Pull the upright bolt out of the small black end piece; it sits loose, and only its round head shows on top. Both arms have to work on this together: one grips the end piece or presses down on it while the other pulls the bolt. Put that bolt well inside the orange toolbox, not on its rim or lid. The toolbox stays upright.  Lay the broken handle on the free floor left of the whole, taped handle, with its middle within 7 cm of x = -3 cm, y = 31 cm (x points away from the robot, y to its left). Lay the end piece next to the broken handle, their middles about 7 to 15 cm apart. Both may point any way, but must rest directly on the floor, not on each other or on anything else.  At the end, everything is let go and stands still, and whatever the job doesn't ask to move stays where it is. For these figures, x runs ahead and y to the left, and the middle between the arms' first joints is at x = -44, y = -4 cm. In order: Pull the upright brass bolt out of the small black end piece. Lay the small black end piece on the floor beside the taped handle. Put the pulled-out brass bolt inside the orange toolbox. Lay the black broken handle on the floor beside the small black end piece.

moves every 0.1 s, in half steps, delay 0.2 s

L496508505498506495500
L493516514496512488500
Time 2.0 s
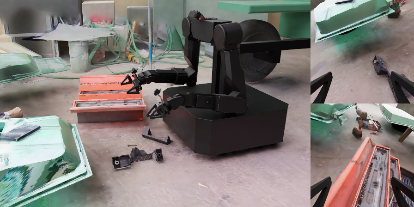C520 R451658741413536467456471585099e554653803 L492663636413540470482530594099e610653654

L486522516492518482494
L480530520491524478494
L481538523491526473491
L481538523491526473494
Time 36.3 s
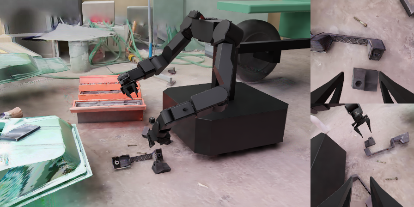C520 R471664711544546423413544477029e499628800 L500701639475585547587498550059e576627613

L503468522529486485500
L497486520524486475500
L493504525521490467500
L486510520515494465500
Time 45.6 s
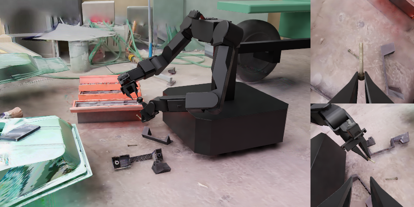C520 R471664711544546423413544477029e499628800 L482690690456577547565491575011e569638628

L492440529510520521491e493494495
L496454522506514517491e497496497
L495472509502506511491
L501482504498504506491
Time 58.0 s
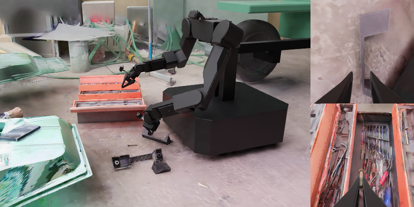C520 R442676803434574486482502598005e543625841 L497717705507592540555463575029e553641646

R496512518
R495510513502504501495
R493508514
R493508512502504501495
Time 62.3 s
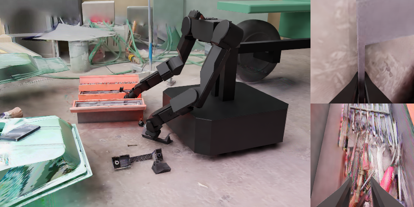C520 R439716812432573493489500599031e534635827 L500732712507591540552462576008e549643658

R508506496 L492494499
R515482499 L488482498
R523456500 L483472494
R520428497 L481464493
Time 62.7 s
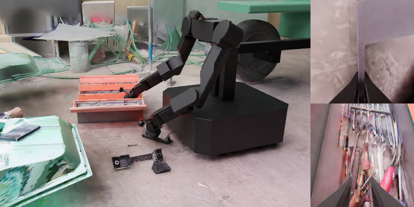C520 R440716812433574493489499599031e535635828 L500732712508591540552462576008e549643657

R509412503 L482462491
R497402501498498506500 L481462487
R496434494498498506500 L484470492
R496440492498498506500e520490516 L485468494
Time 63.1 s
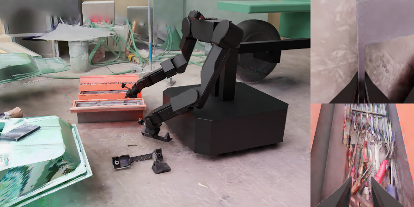C520 R444703813434575493489500599031e542633833 L499728711509592539553463576008e550643655

R503434497 L489462490
R501416496 L488458485
R498436495 L491470490
R492436497499496504500 L493470495
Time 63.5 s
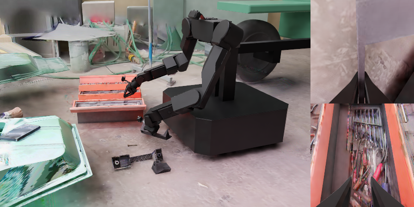C520 R444692812434575493490500599031e545630837 L498723709508592539553463576008e552643652

R501440498 L495468496
R500436500 L495468492
R499444497 L493472489
R499460496 L496478494
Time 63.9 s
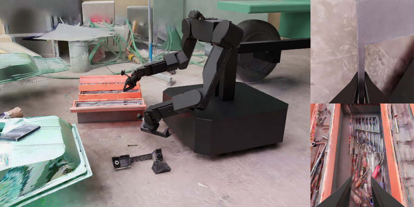C520 R443682812433574493489500599031e546627840 L498719708508592539553463576008e553642649

R501454496 L496472494
R503440499 L497464490
R501450498 L493470489
R499474496 L493482495
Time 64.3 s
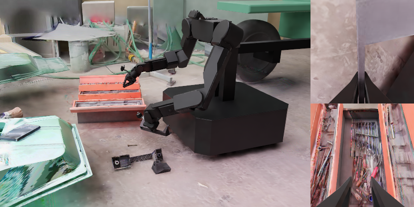C520 R443674812434575493489500599031e546625842 L498715706508592539553463576008e554642647

R506496496 L496488501
R505500498 L496488501
R505500498 L496488501
R505500498 L496488501
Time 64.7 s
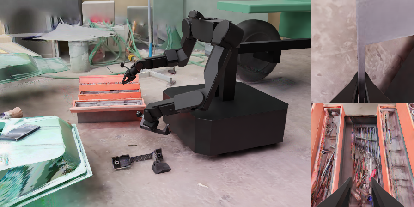C520 R443671812432573493489500599031e546623843 L497714705508592539553463576008e555642646

R505498498 L496490501
R505500498 L496494499
R504498499 L497496497
R504498499 L497496497
R503498499 L497496497
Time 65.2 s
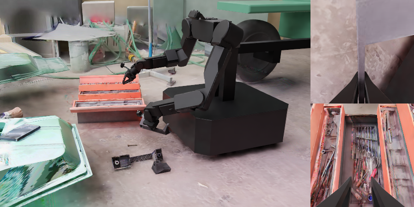C520 R443671812433574492489500599031e547623843 L497713706507591540554463576008e555642646

R503496499 L497496497
R503496499 L499496497
R503496499
R503496499
R503496499
R501496498
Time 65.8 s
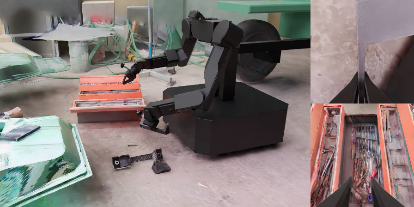C520 R443671812433574492489500599031e547623843 L497713705507591540554463576008e555642645

hold
hold
hold
L504490484500492500493
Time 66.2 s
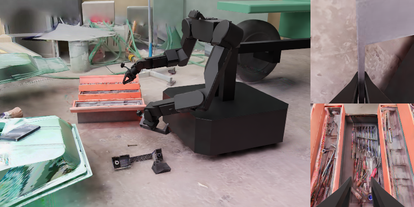C520 R443671812433574492488500599031e547623844 L497713706507591540554463576008e557642644

L508480467500482500493
L515472448499474502493
L523470442500472500493
L519472460502480501493
L513474458503480503493
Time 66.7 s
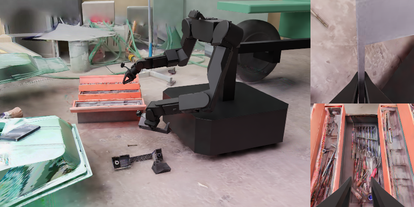C520 R443671812433574492488500599031e547623844 L499708695500592539539463585008e564642639

L514478450503476503493
L519486443499476502493
L522494435500476500493
L518494440502478501493
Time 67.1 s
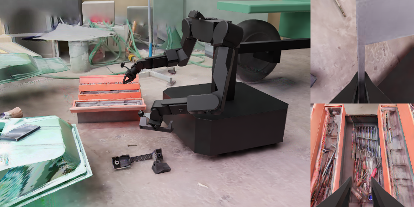C520 R443671812433574492488500599031e547623844 L502704684493592539524464590008e574642632

L520498433500476500493
L515500454500484500493
L517502455500486500493
L515500448502480501493
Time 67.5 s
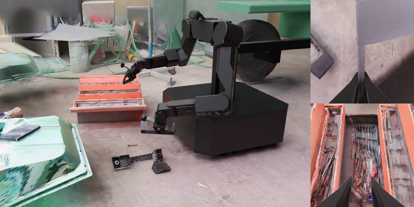C520 R443671812433574492488500599031e547623844 L505704671487592537510464593008e583641627

L523502432500476500493
L520506446498484499493
L517504453498484499493
L515500448502478501493
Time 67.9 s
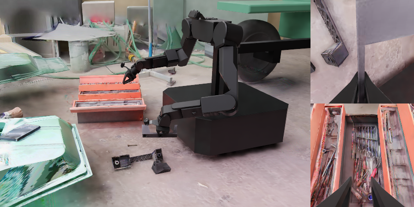C520 R443671812433574492488500599031e547623844 L508704660482592535497464593008e590639624

L520500435502476501493
L520504446496484499493
L517504447498482499493
L516504446500478500493
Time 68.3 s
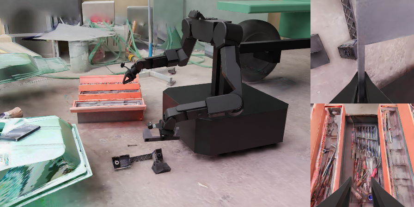C520 R443671812433574492488500599031e547623844 L511703649476592532484463592008e596638621

L523506432499476497493
L520504446499484497493
L518506445499482497493e525498501
L522510440501478498493e528500504
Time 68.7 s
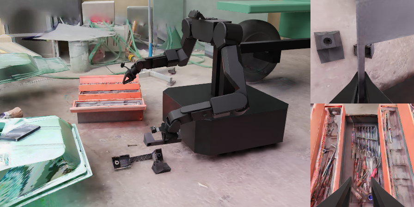C520 R443671812433574492488500599031e547623844 L513702639471591529473463589008e601636620

L527514427501472498493
L524516447499482496493
L523512442498482495493
L524512434499476496493
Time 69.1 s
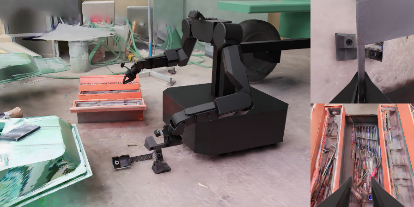C520 R443671812433574492488500599031e547623844 L515702628467591526461462584008e606635619

L530514419499472496493
L529516438499482496493
L526526446499484496493
L526538441501480496493
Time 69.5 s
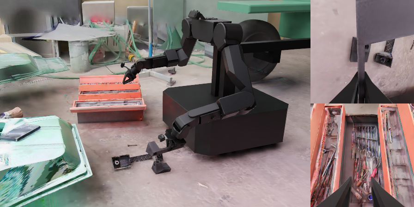C520 R443671812433574492488500599031e547623844 L518702616463591521450462577008e608634618

L531546428499476496493
L525536449499482496493
L520550469502490494493
L513566475501494496493
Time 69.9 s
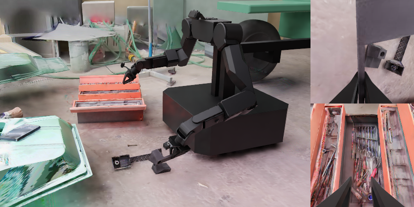C520 R443671812433574492488500599031e547623844 L522707606462591516440462571008e608633618

L515580469500492494493
L510562489502496494493
L511558500502496494493
L506554496
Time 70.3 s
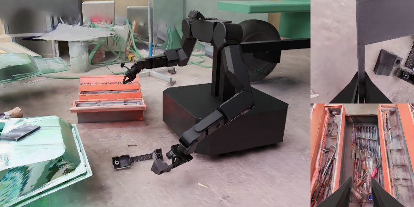C520 R443671812433574492488500599031e547623844 L523715600460591515439462570008e605634618

L507554498
L508544501
L508538503
L505534504
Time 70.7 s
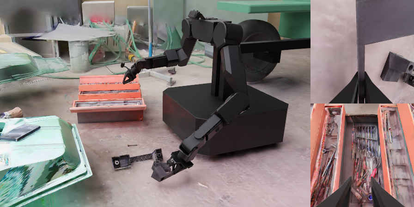C520 R443671812433574492488500599031e547623844 L523724599460591515438462568008e600635619

L502530507
L503528510
L504524508
L502522507
